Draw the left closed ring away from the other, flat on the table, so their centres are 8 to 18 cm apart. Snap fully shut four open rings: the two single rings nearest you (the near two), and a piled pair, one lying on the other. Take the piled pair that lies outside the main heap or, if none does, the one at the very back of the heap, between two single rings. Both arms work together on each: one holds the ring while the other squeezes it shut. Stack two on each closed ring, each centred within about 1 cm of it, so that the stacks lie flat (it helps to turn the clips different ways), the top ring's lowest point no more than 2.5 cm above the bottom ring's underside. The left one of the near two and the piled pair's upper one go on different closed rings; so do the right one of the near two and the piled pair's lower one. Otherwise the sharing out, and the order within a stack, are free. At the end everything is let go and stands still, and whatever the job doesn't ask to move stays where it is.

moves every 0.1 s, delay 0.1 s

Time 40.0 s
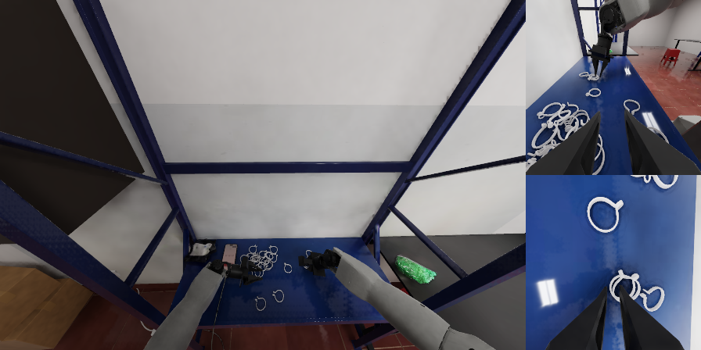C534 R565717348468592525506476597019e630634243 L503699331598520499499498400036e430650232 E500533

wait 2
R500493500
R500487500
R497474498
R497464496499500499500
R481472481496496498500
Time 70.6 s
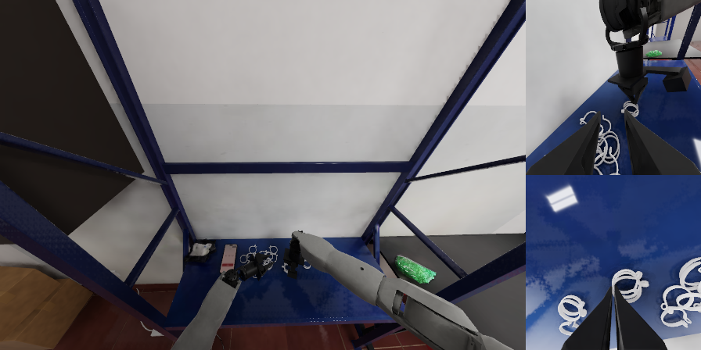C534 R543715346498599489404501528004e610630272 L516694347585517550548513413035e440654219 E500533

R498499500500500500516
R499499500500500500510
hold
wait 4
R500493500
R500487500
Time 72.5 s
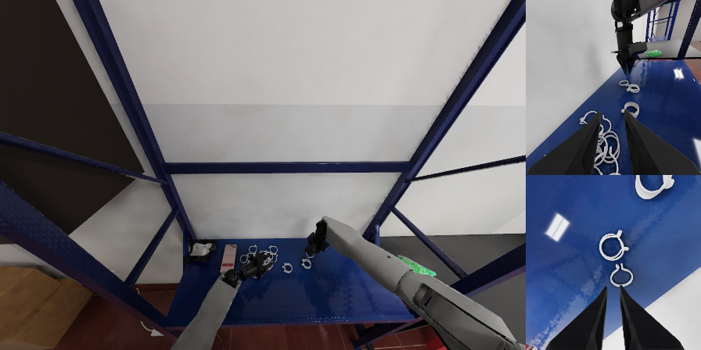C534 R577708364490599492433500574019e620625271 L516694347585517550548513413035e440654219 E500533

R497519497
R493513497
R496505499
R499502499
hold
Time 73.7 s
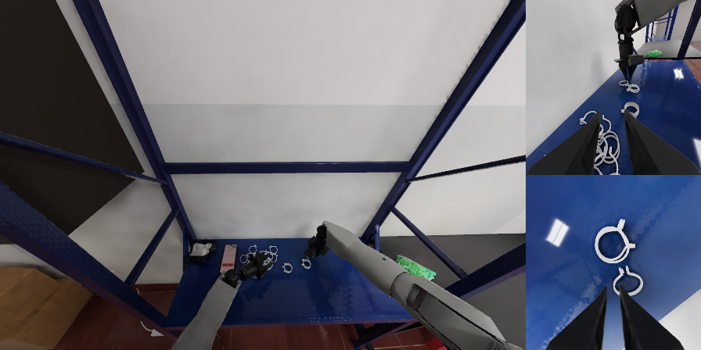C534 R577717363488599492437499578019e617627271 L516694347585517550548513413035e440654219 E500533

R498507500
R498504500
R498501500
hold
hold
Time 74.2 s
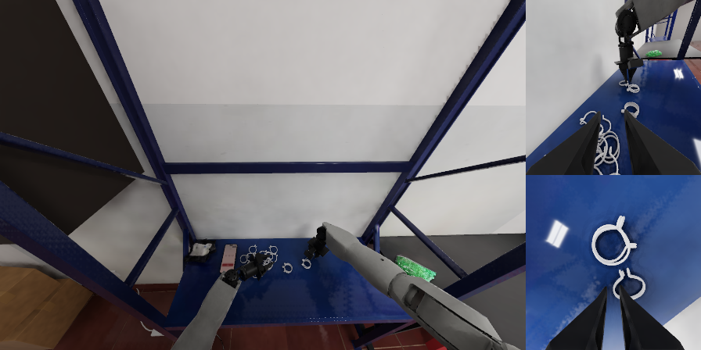C534 R577719363488599492438499579019e616628271 L516694347585517550548513413035e440654219 E500533

R498499500
R498499500
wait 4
R499499500500500500495
R499499499500500500495
R499499500500500500492
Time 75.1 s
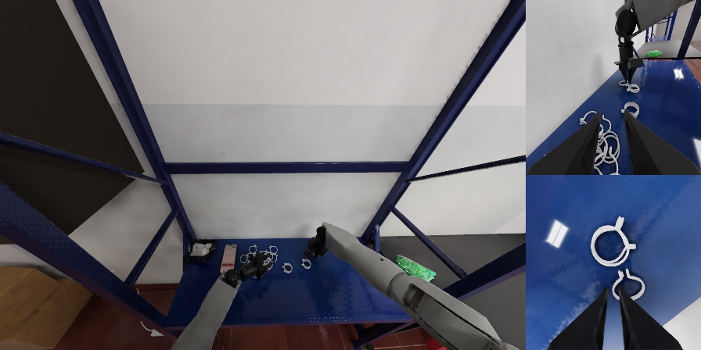C534 R577719363488599492438499579014e616628271 L516694347585517550548513413035e440654219 E500533

R500499499500500500494
R500499500500500500495
R500499500500500500495
R501499500500500500495
hold
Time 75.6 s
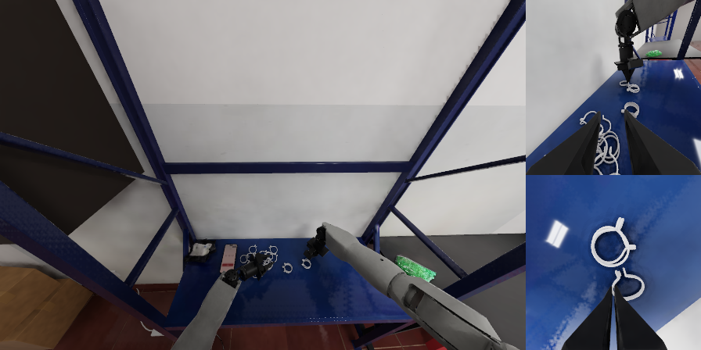C534 R577719363488599492438499579004e616628271 L516694347585517550548513413035e441655219 E500533

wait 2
R500494500500500500509 L513502502501494500500
R500489500 L526504505503488501500
R499476500 L537506502503486500500
R501467500 L547505497502488499500
R489470500497506505500 L540504500502487499500
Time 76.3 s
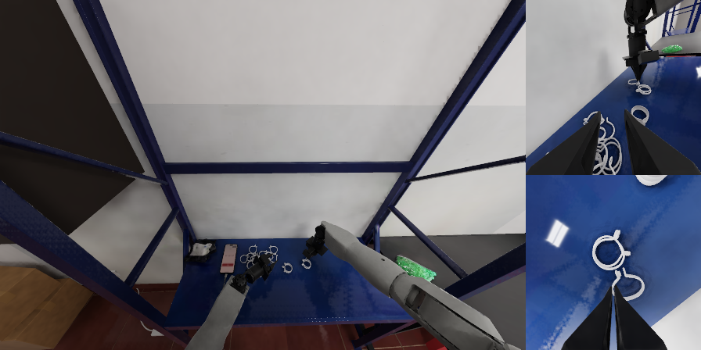C534 R574712362488599491437499578004e616628271 L524697350574517566563519425035e449656216 E500533

R475479499494511510500 L532503504503486500500
R461488497492513514500 L528504510502492499500
R449494493491514517500 L528505512
R445497491489514517500 L522503513
R447498490489514517500 L513495516
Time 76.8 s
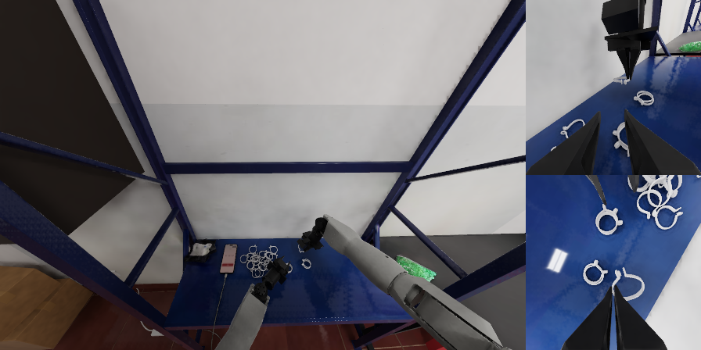C534 R557705362463591484457498590004e614629271 L537702352566517574571519432035e462657215 E500533

R468498495494508510500 L508492513
R488499497498503503500 L506495508
L504498503
R503499501 L503497502
R503498502 L503497501
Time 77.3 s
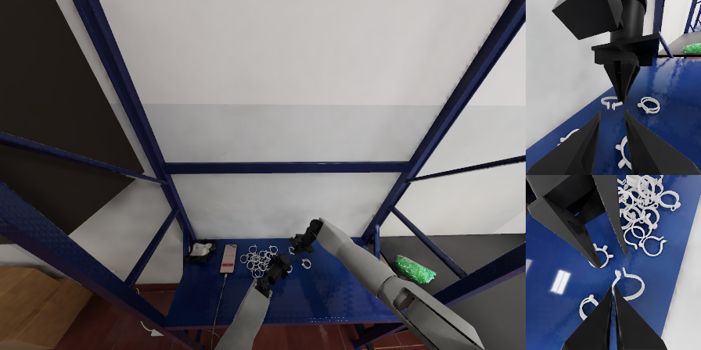C534 R548705359453586482463500593004e608632270 L539701355565515574571520433035e465657219 E500533

R503498502 L503497501
R502499501 L502497501
R502499501 L501497501
L500498501
L500498501
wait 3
L503500501499500501500
L505500503
L507500505499501501500
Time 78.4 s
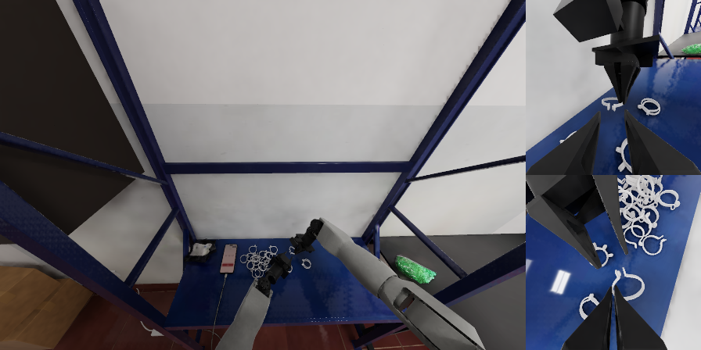C534 R548705360453586482464500593004e608632270 L539700356565515574572520433035e465657220 E500533

L506500504
L505500504
L505501504
L505501503
L503500501
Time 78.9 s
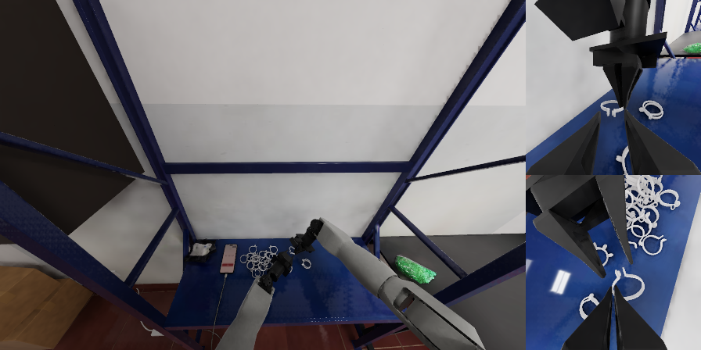C534 R548705360453586482464500593004e608632270 L542701359566516574571520433035e467657223 E500533

Le496499503
hold
hold
L497500501
L497500501
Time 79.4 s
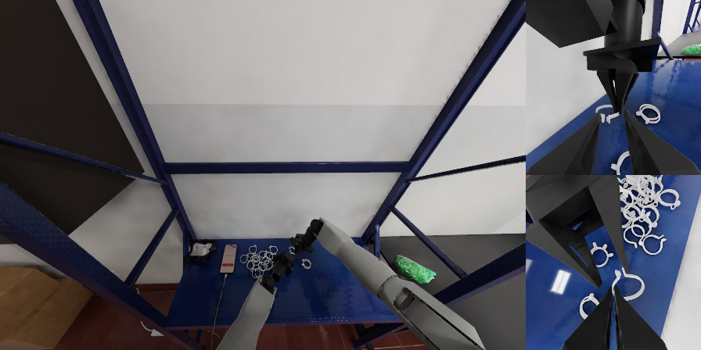C534 R549705360453587482464500593004e609632270 L544700358566515573571520432035e467657223 E500533

hold
hold
hold
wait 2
L500502501
L500505502
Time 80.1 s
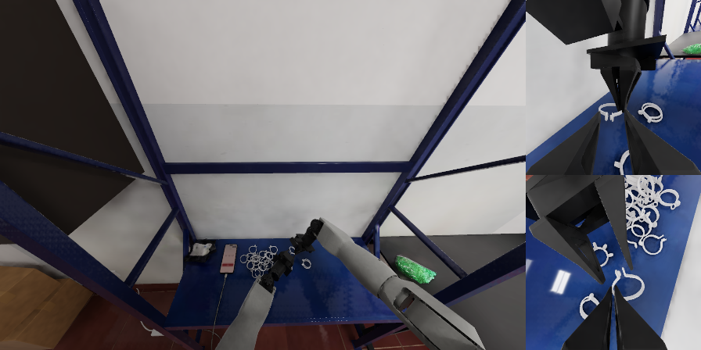C534 R549705360453587482464500593004e609632270 L543700359566516574571520432035e467656224 E500533

L501506503
L502502502
L502500501500500500495
L502498500501500500495
L502498500500500499492
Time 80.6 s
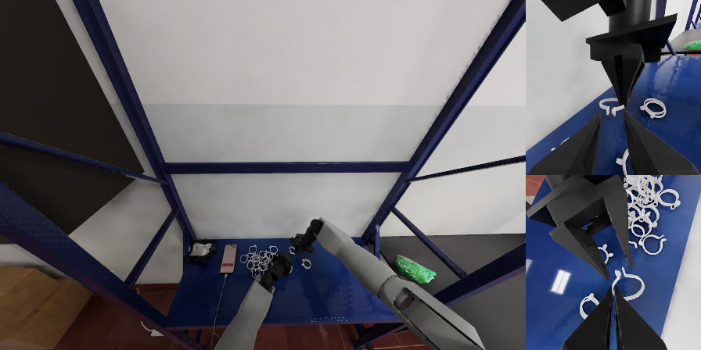C534 R549705360453587482464500593004e609632270 L542703360566517574571520432030e467656225 E500533

L502499499500501499492
L502498500500501500492
L501498500501500500492
L501498500500500500492
L501499499500500500493
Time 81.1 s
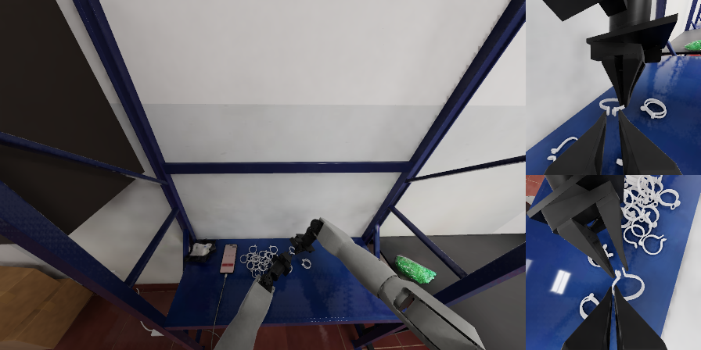C534 R549705360453587482464500593004e609632270 L542703360566517574571520432014e467656225 E500533

L501499499500500500494
L501499499500500500495
L500499500500500500495
L500500500500500500495
hold
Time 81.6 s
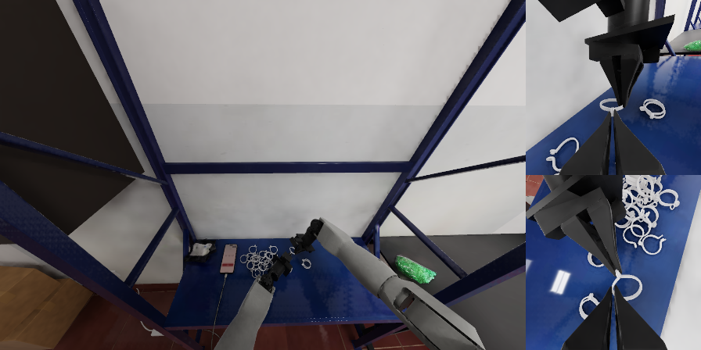C534 R549705360453586482464499593004e609632270 L542703360566517573570520432003e467656225 E500533

hold
L500499500500500500534
L500499500500500500534
L499499499500500500525
L498499498500500500506
R504500503 L487497488
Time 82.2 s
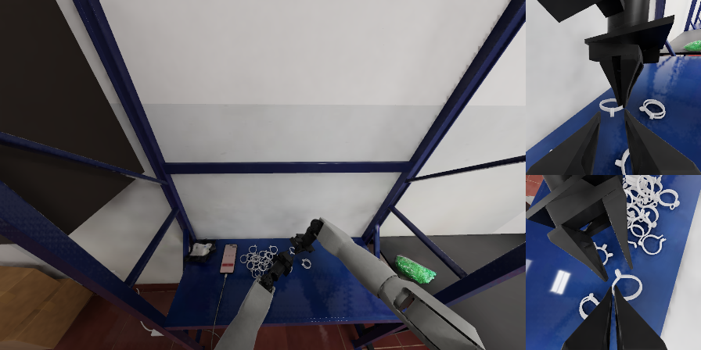C534 R549705360453586482464499593004e610632270 L542703360566517573570520432035e466656224 E500533

R509501506 L476495478
R520501497507494492500 L474497477
R529499486514488484500 L474505482
R534497477517485481500 L480502488
R539502472516487480500 L484495492
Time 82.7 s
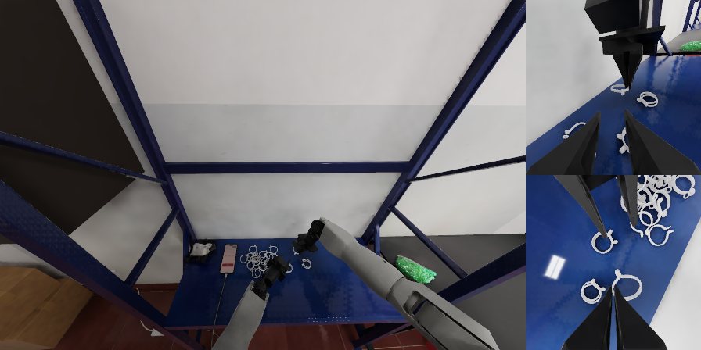C534 R557704358470595493451491587004e617630266 L534701352566516573571520432035e460657217 E500533

R535508475513490483500 L484495494
R528510479510492487500 L484496493
R516511489505496494500 L488500495
R504513495 L494503496
R499510499 L498501498
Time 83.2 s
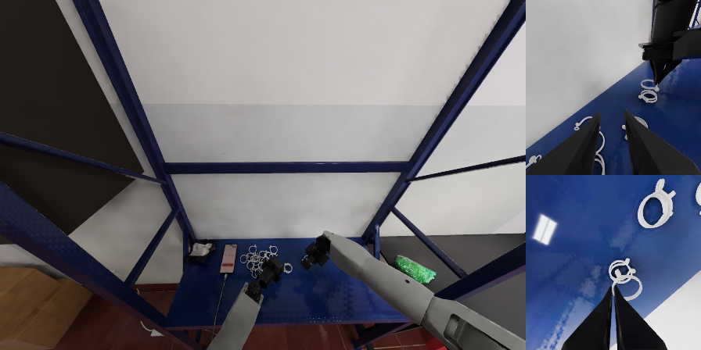C534 R570709350489599505441490580004e629628257 L529699351566515574571521432035e456657213 E500533

R497507499 L498500499
R497503499
R497500499
R498500498
R498500499
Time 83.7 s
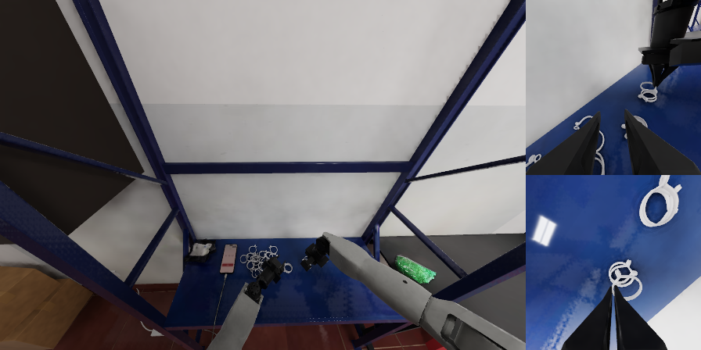C534 R569711350489599505441489580004e628629257 L529699350566516573571521432035e456657213 E500533

R498500499
R498500499
R498500499
hold
hold
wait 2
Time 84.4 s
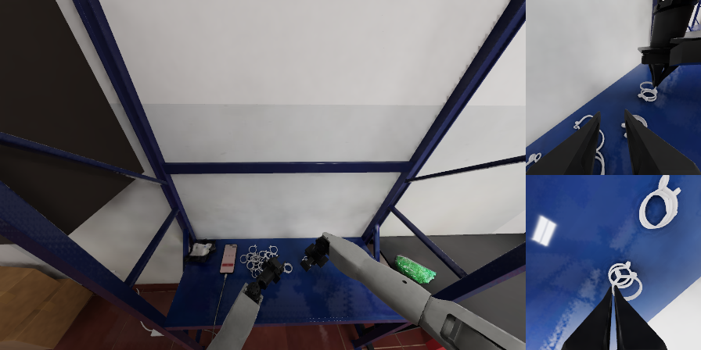C534 R569711350489599505440489580004e628629257 L529699350566516573571521432035e456657213 E500533

hold
R501502499
R501505499
R501507498500499500500
R500507498
R500505499
R500504500
